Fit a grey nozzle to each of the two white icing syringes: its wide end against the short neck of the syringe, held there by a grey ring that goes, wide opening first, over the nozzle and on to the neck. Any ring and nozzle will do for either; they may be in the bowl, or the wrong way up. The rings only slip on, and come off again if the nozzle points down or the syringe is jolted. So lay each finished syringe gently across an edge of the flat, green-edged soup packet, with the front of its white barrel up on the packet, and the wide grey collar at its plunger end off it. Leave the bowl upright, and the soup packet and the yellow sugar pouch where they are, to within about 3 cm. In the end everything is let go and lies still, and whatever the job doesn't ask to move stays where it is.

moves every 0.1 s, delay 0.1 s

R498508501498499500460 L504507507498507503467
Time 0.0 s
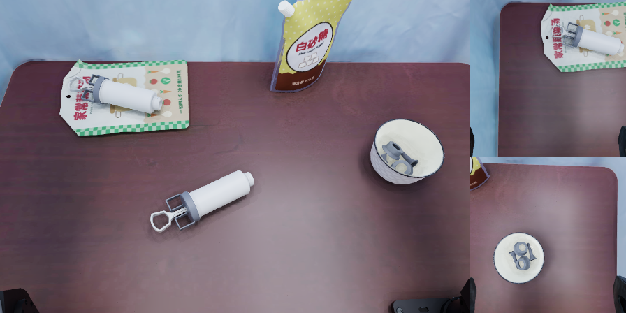C561 R594573330496589546600500508098 L420573321499588548600500503098

R496517502496497499460 L508514514496515505467
R494525502494496499460 L512521520494521507482
R492527502493495499460 L513525522493525508500
R493526503494495499469 L514525522494526509500
R493526503494495498489 L515523522495527509500
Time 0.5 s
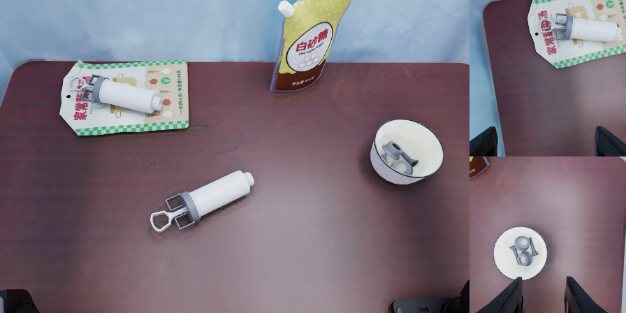C561 R592581330495591540599501512020 L424580327503592540598505481066

R493527502494495498500 L515522521496527509500
R492527502494494498500 L515523521496527509500
R493527502494494498500 L515523520496528509500
R493527502493494498500 L516523520496528509500
R493528501493494498500 L517524519496528508500
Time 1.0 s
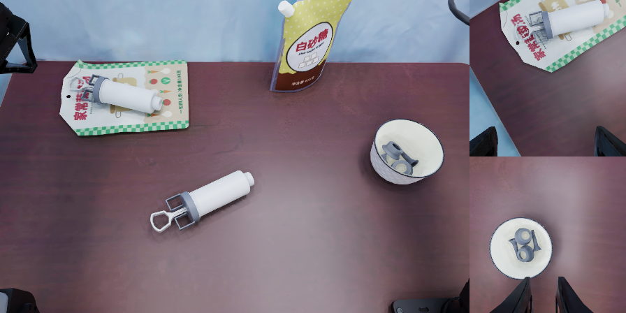C561 R589591331494595532598500517020 L430589334506595531586511450066

R493528501493494498500 L517523519496528508500
R493528500493494498500 L517521519496528507500
R493527500493494498500 L517520519496528507500
R493528500493494498500 L517518520497529506500
R493528499493494498500 L517517520498529506500
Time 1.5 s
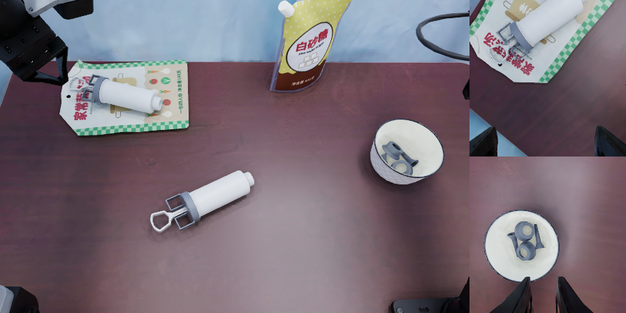C561 R587601331494597524597500523020 L437599340507598520563511423066

R493528499493494498500 L517517520498529505500
R493528499493494498500 L517517520497529505500
R493528499493494498500 L517518520497529505500
R493529499493493497500 L517518519496529504500
R493527498493494498500 L517520517495529504500
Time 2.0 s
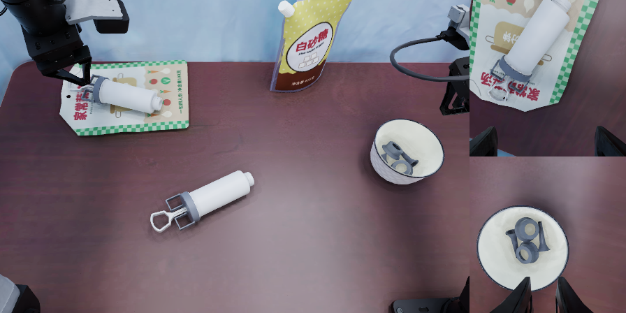C561 R584612332495599516596500529020 L443607348507599513533510406066

R494526497494494498500 L517521517494529504500
R496523496495495498500 L517523513493530504500
R496521495495496498500 L517525511492530503500
R497519496496497498500 L516527508492528503500
R497517495496497499500 L514526505493526502500
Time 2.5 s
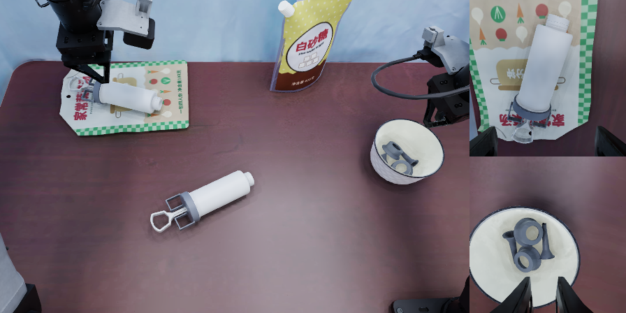C561 R582620332496599511594500534020 L450617358505600505497506400066

R498515495496497499500 L513523502493522502500
R499512495496498499500 L509519500495517501500
R499511494497498499500 L507516499496512500500
R499510494497498499500 L505515497496508500500
R499509493497498500500 L504516496496506500500
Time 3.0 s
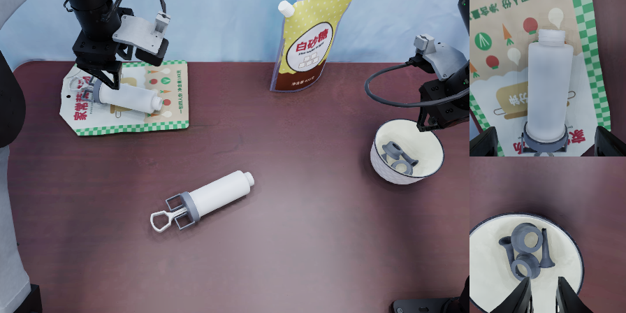C561 R582623332496599511594500534020 L452622359505600502482503402066

R499507494497498500500 L505519495495505500500
R499508493496498500500 L505520494495505500500
R499508493496498500500 L505519495495505500500
R499508493496499500500 L505519495495505500500
R499507492496499500500 L504515495496504500500
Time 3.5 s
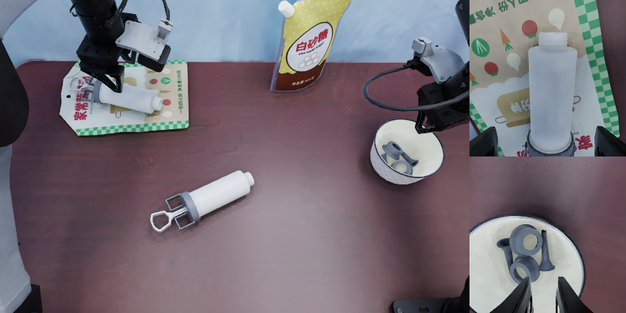C561 R582625333496599512594499534020 L453626360505600502478503402066

R499506493496499500500 L504513493495503500500
R499506492496499500500 L503510493495502500500
R499505492496499500500 L503509493496502500500
R499505493496499499500 L503509493496502500500
R499503495497499499500 L503509493496502500500
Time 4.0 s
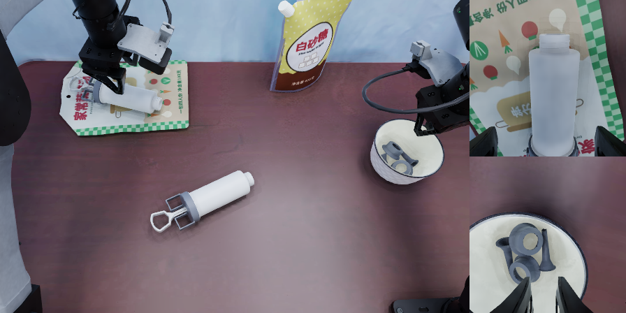C561 R582626332496599510594500535020 L453627360504600501477502403066

R500502495 L503507494496502500500
R500500496 L502506495497501500500
R501500497 L501503495
R501500498 L500500496
L500499497
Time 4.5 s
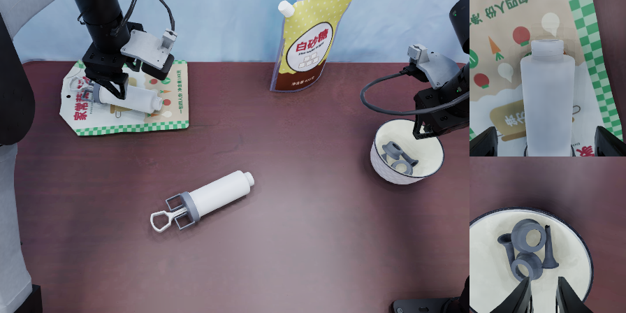C561 R582626331497600508594500535020 L453629359504600498476500403066

L500498498
hold
L501498500
hold
hold
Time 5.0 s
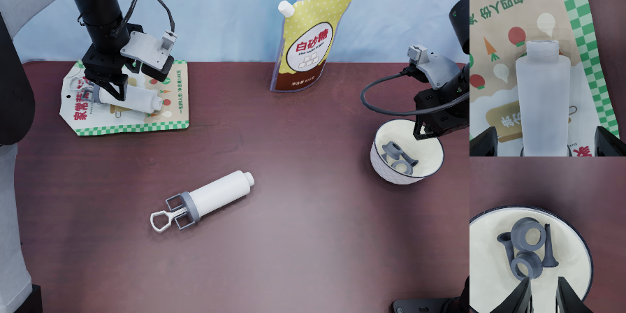C561 R582626331497600508594500535020 L453630358504600497476499403066

hold
L501498501
L501498501
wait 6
R499499500501508501520
R498499501501516501520
R497499502502523501511
R496497503503527501500
R496497504503529501500
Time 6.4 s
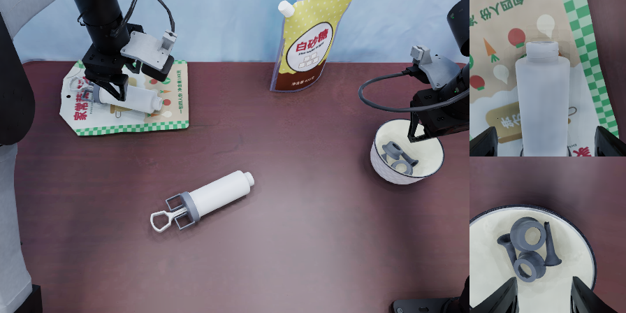C561 R581627330498600507598501518039 L453630358504600497476499403066

R496496505504530502500
R496495506505531502500
R496495506505531502500
R496495506506531502500
R497495506506531502500
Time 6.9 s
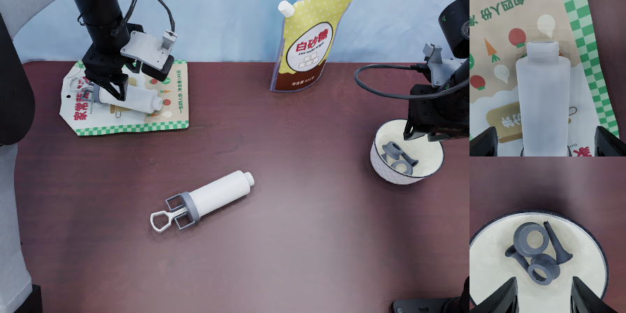C561 R580627330499600509599502487039 L453629358504600498476499403066

R497495506506531502500
R497495507506531502500
R497495507506532502500
R497496506506532502500
R497498507506532502500
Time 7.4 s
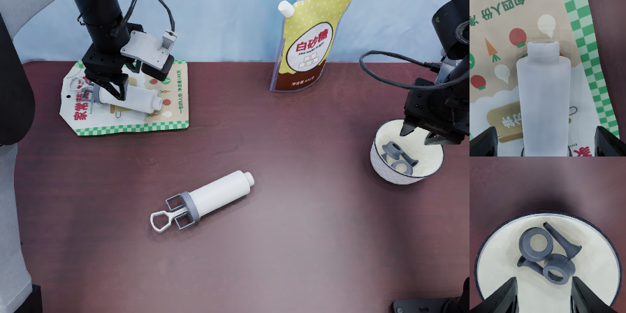C561 R578627330501599511589504454039 L453629358504600498476499403066

R498501507507531502500
R499505508506524501500
R500506508506517501500
R500506509506512500500
R500506509505508500500
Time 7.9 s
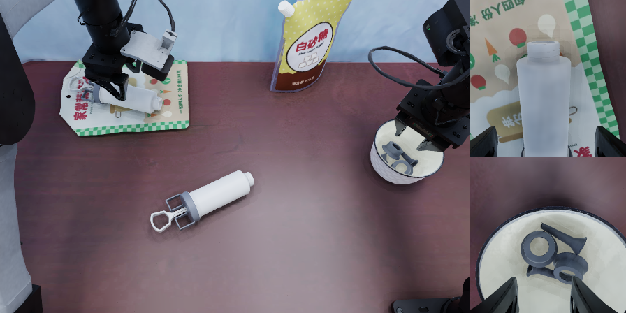C561 R578630330502599513574507433039 L453629358504600498476499403066

R500506509505506500500
R500506509504505499500
R500507508504505499500
R500505508503504499500
R500504507502503499500
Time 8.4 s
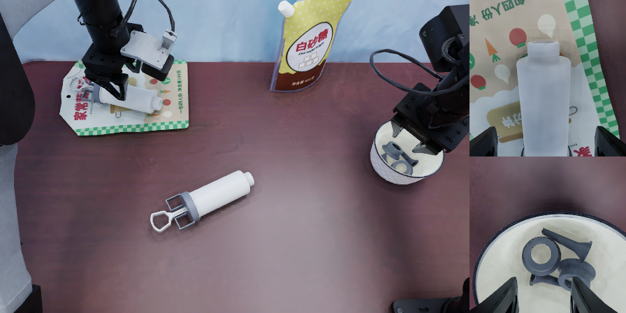C561 R577633331502599515571509430039 L453629358504600498476499403066

R501502507502503499500
R501501506502502499500
R501501506502502499500
R501501505
R501501504
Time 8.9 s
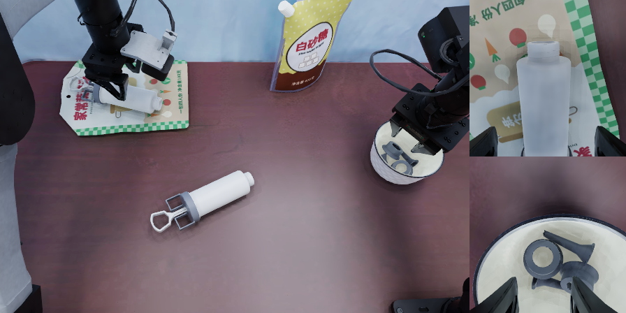C561 R578633332503599516570510429039 L453629358504600498476499403066

R500500503
hold
hold
hold
hold
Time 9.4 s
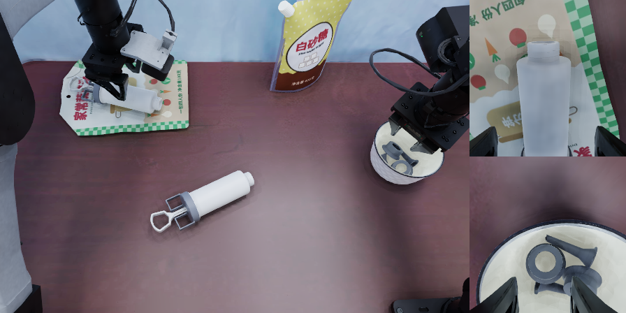C561 R578633332504599517569510428039 L453629358504600498476499403066

hold
R500503501
R500506501
R501508501
R501510500
R501511500
R501511500500500501500
R502511501
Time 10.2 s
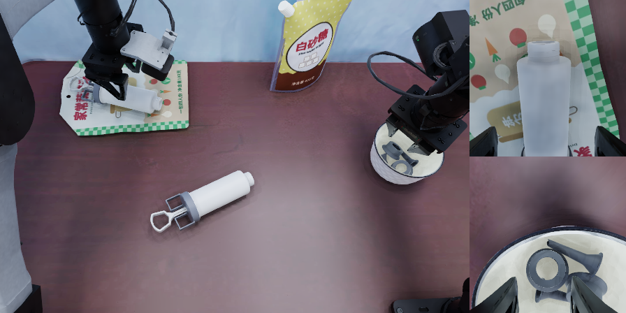C561 R578636333504599517569510428039 L453629358504600498476499403066

R502510501
R501510501
R501510501
R501511500500500501500
R501511500
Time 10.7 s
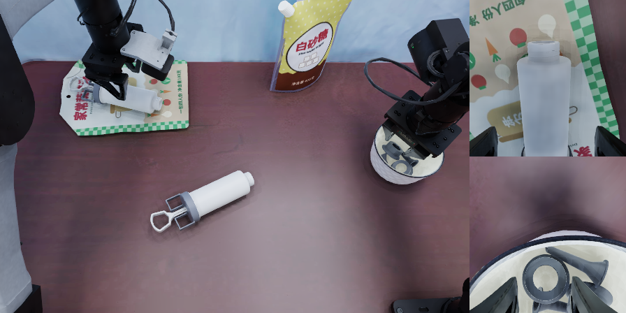C561 R578640333504599516569509428039 L453629358504600498476499403066

R501508501
R501505501
R501502502
R501502501
R501502500
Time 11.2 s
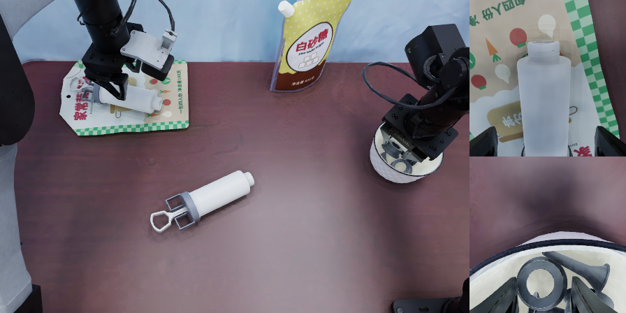C561 R577641333504599517569509428039 L453629358504600498476499403066

R501502500
R501502500
hold
hold
hold
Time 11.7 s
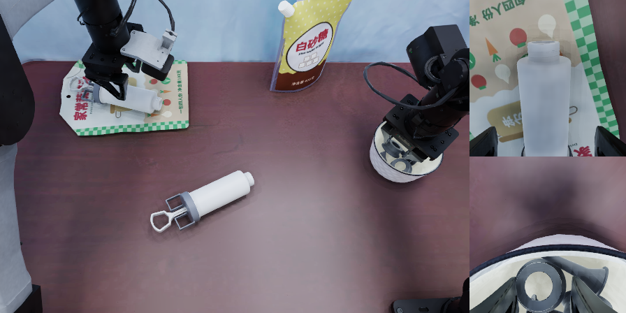C561 R578642333503598517569510428039 L453629358504600498476499403066

hold
hold
R500500499500500501479
R500500499500500501479
R500500499500500500487
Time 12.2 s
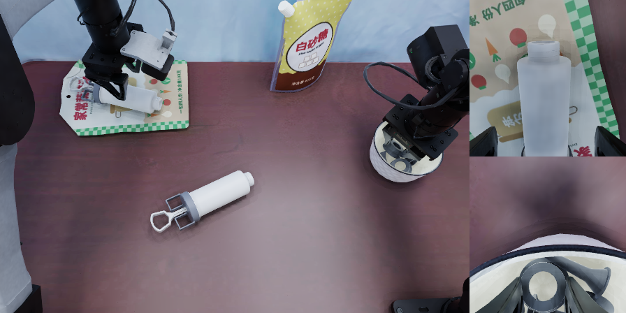C561 R578642333502599517569511428031 L453629358504600498476499403066

R500500499500500500488
R500500499500500500488
R499482498501499499490
R498464497502498498490
R495447496504495497490
R493436496507493495490
R485450494508488491490
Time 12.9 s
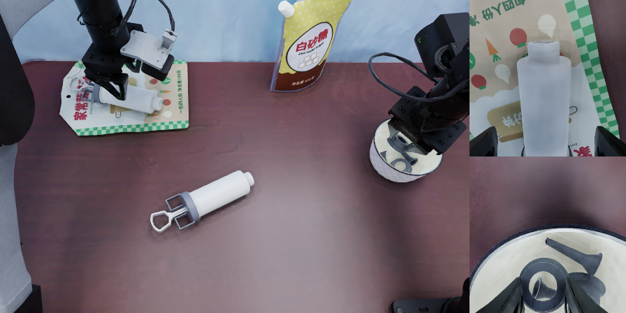C561 R576631334502598522571514431031 L454629358504600498476499403066

R480469491508485488490
R476487492509483486490
R476493496511483485490
R476496499514484485490
R474494505518484487490
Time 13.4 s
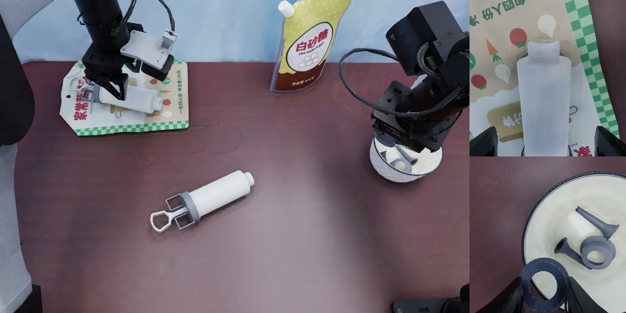C561 R565627329508595530587508452031 L454629358504600498476499403066

R473499509521484488490
R472503511522484490490
R475513512520486491490
R481518512517488492490
R485515515516491494490
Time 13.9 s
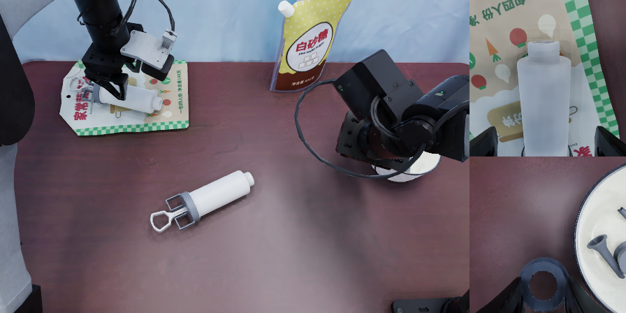C561 R555634327510587548597502475031 L454629358504600498476499403066

R488504516514494496490
R489500516513495498490
R491500514512496498490
R493504509510496497490
R494504507509497497490
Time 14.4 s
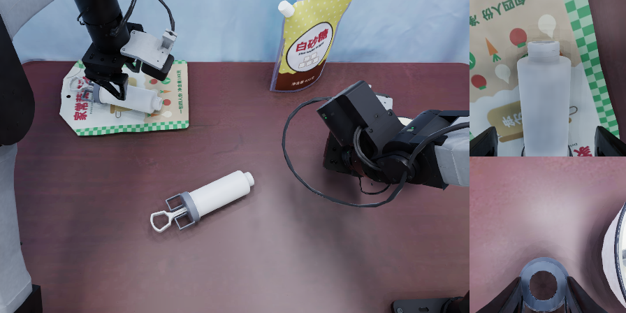C561 R553640329510582556599500483031 L454629358504600498476499403066

R494501508509497498490
R495500509509498498490
R495500508508498498490
R494501507508498498490
R495499507507498499490
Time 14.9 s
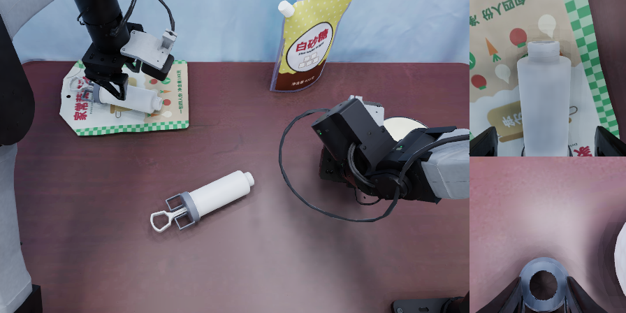C561 R552644329509580560599499487031 L454629358504600498476499403066

R496496507506499499490
R496493507506500499490
R497492507505501499490
R497493506505501499490
R498494506504501499490
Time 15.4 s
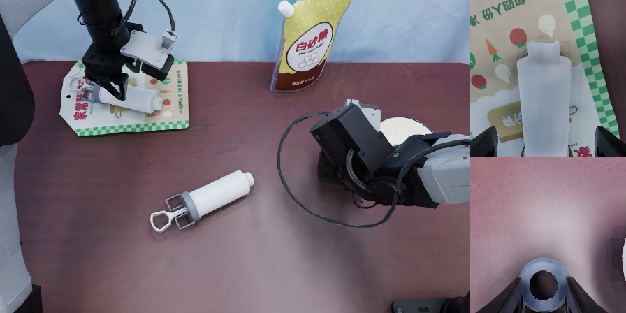C561 R551644329509578562599498488031 L454629358504600498476499403066

R497494505504501500490
R498495504
R498495504
R498497503
R498497502
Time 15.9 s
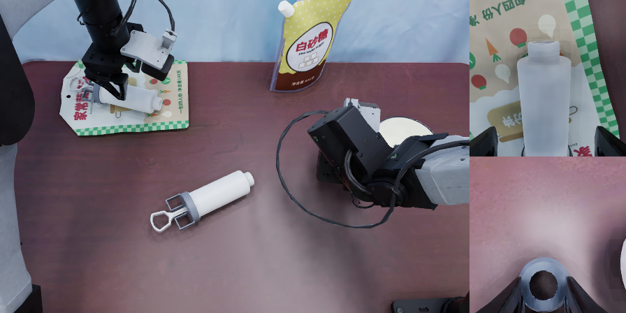C561 R551643330510576564599497488031 L454629358504600498476499403066

R498498502
hold
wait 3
R500503499
R500506499
R500506499
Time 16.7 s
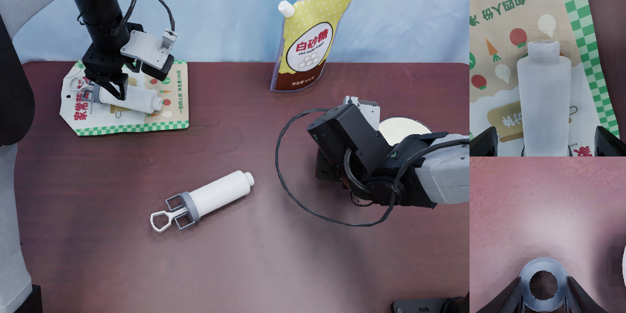C561 R550643331509576565599498488031 L454629358504600498476499403066

R501508498
R502509498
R502510497
R503511496
R504511495
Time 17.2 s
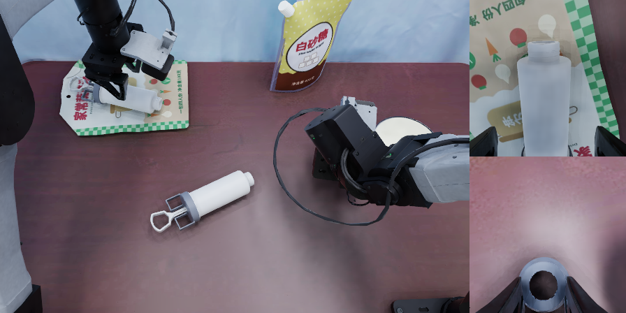C561 R550644332509575565599499488031 L454629358504600498476499403066

R504511495
R505511495
R504511495
R505511494
R506511493497500498490
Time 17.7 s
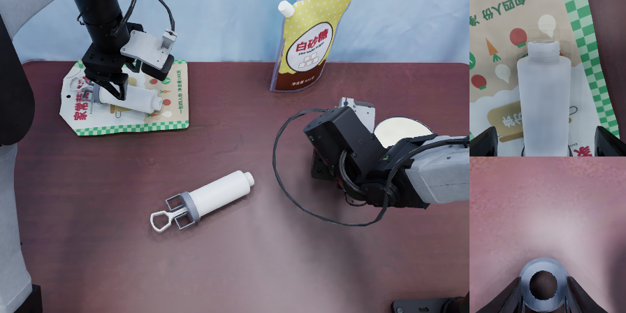C561 R549645333508574567599500487031 L454629358504600498476499403066

R506511492496500498490
R506511491496500498490
R507511491496500498490
R507511491496500498490
R500500500500500500490
hold
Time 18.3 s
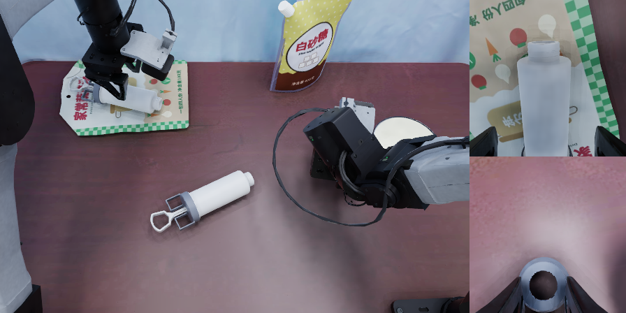C561 R549645333508574567599501487031 L454629358504600498476499403066

hold
hold
R500500500500500500516
R500500500500500500516
R500500500500500500513
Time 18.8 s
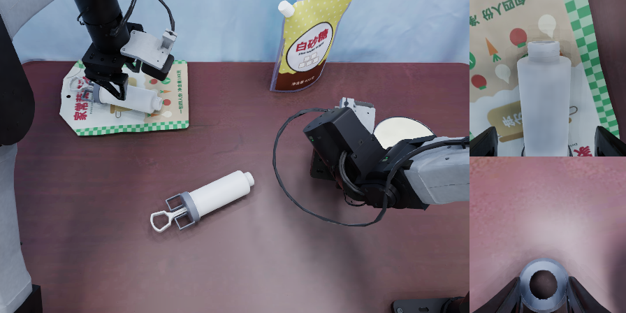C561 R549645333508574567599500487045 L454629358504600498476499403066

hold
R499498501
R499498501
R499479500499499500500
R500460499497498499500
R503450501491494497472
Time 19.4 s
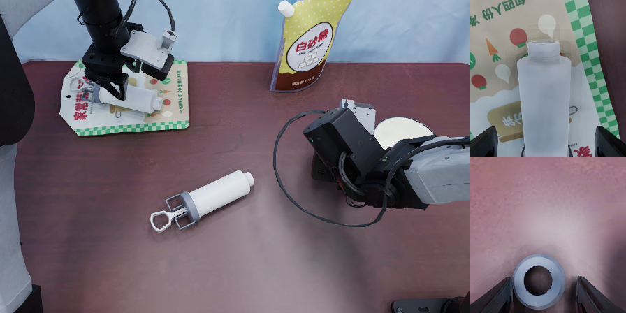C561 R550643332509575565599498487046 L454629358504600498476499403066

R507450502486490496472
R517468497479487492484
R523483490475484489500
R525490486473482488500
R526490487474481489500
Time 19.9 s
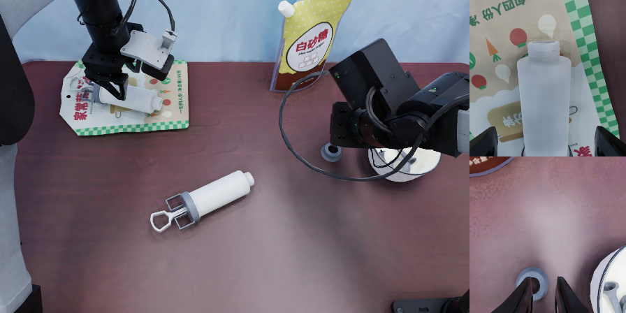C561 R556626335508587550600491499019 L454629358504600498476499403066

R529493489474481490500
R532498490474480491500
R535502489473480492500
R535502488474480494500
R532500487476480497500
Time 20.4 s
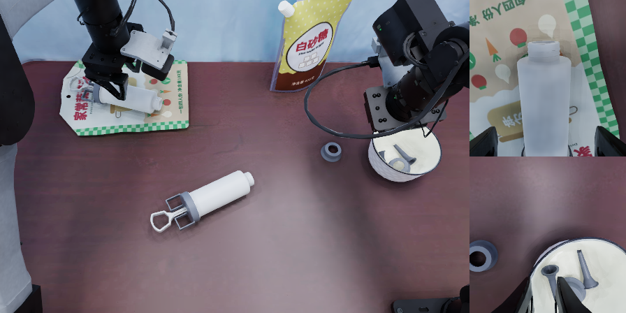C561 R569625335511596526597484517019 L454629358504600498476499403066

R526500487478481499500
R521499487481483501500
R511499490486487501500
R507503491490490502500
R504505493493492502500
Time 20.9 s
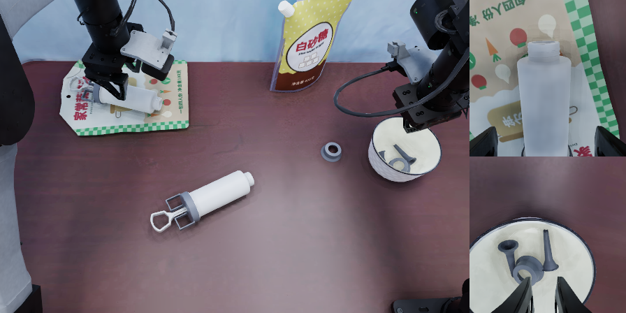C561 R578626333511599509593486534019 L454629358504600498476499403066

R505507495494494502500
R505508495494495502500
R505509495494495502500
R504509495495496502500
R504510495495496502500
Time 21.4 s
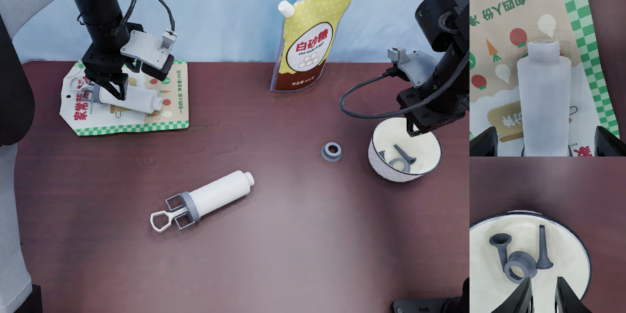C561 R581627333511599506592488538019 L454629358504600498476499403066

R503509495495497502500
R501506497496498502500
R500504498498498503500
R499502498498498503500
R499502498499498502500
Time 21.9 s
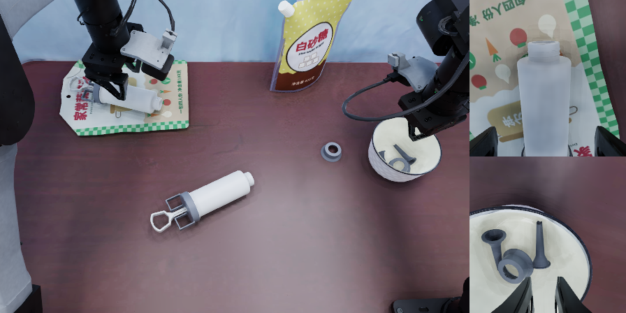C561 R582629332511599503591489539019 L454629358504600498476499403066

R499502498
R499502498
R499501498
hold
hold
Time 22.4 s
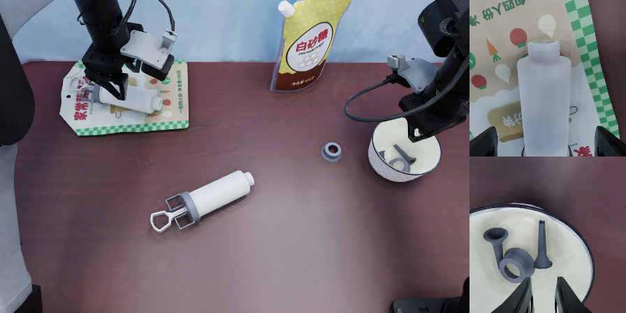C561 R582630331509600502591491541019 L454629358504600498476499403066

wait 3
R500502501 L500503500
R500505501 L500505500
R501508501500501500500 L500508500
R501509501 L500510498
R501510501 L500513497
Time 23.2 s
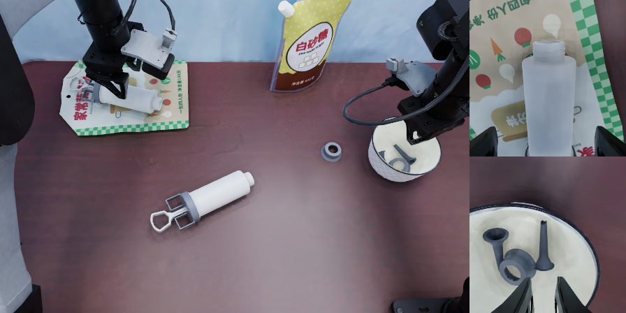C561 R582631331509600502591491541019 L454630359505600499476501403066

R500508501 L500511496
R500509501 L500510497
R500509502 L500511497
R500511502 L500512497
R500512501 L500513497
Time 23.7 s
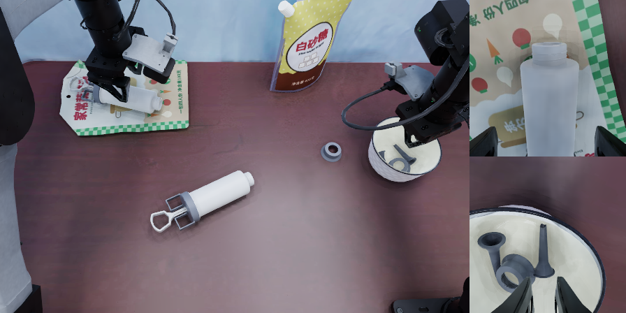C561 R582635331509600502591491541019 L454632359505600499476501403066

R500512501500501500500 L500514497
R500509502 L500512496
R500509502 L500513496
R500509503 L500513497
R501511501499502500500 L500515496
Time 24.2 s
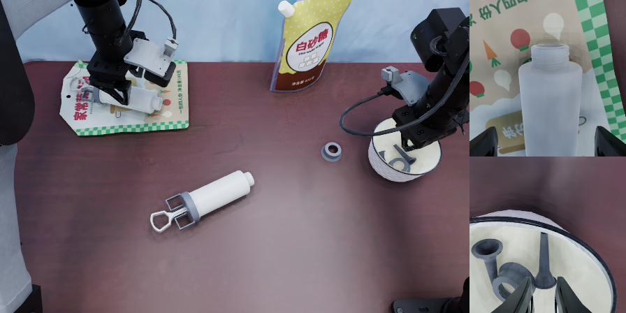C561 R582637331509600503591491541019 L454634359505600500476501403066

R501511501 L500516496497500500500
R500509501 L500515495497500500500
R500509501 L501515496497500500500
R500509501 L501517495496500500500
R500511501 L501518495496500500500
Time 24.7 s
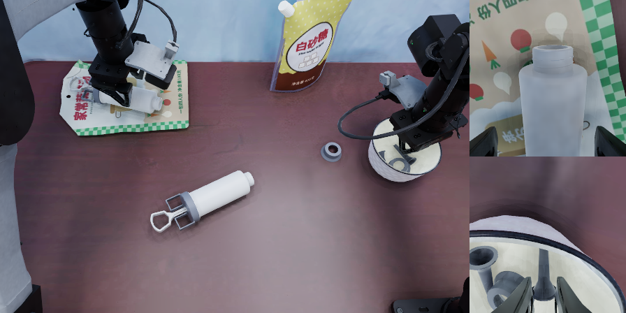C561 R582640331509600502591491540019 L454636360505600501476502403066

R500509501 L500518495496500500500
R500509501 L500520494496500500500
R500509501 L501522494495500500500
R500508500 L501520493495500500500
R500508500500502501500 L501520494495500500500
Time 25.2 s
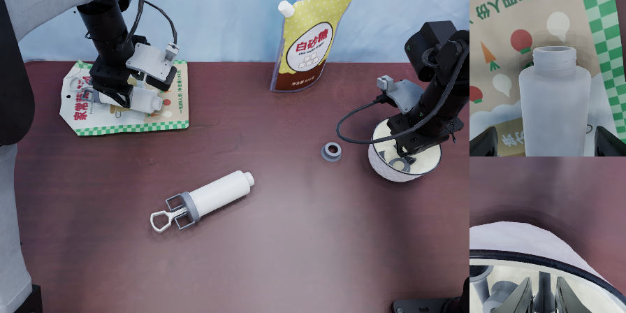C561 R582643331509600502591491540019 L454637360505600502476503403066

R500507501 L501521493495500501500
R500506501 L501521493495500501500
R500504500 L500520492495500501500
R500503500 L500519493495499501500
R500503499 L499518493495499501500
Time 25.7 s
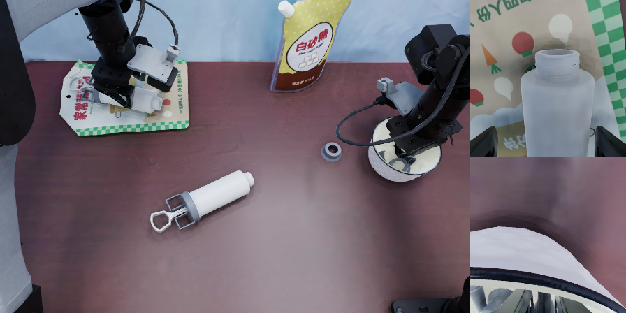C561 R582644332508600503591491540019 L454638360505600502475503403066

R500503499 L499517493495499501500
R500502499 L499516494495500501500
L499512495496500500500
L500506497
hold
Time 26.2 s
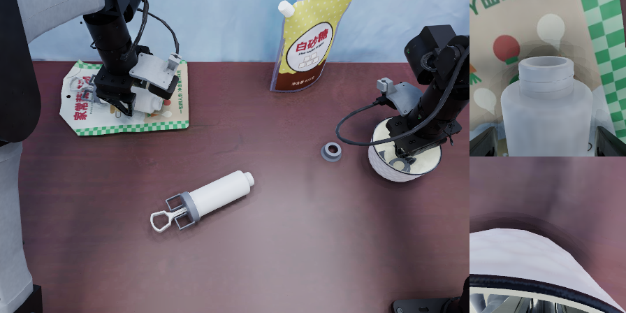C561 R582644332508600503592491539018 L454642358504600497476498403066

hold
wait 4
R500500500 L500500500
hold
hold
hold
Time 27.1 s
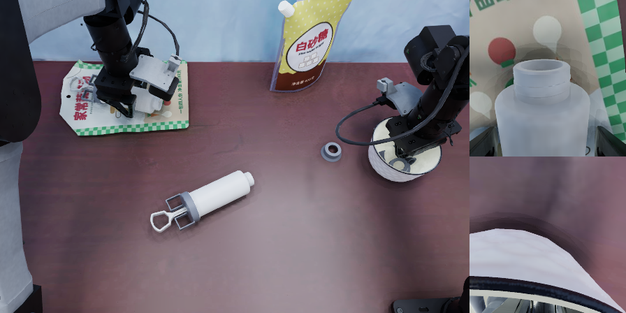C561 R582645332508600503592491539018 L454643358505600497476498403066

hold
R500500500500500500488 L500499500500500500466
R500500500500500500488 L499499500500500500466
R500498501501500500495 L499499500500500500481
R500497501 L500499500500500500489
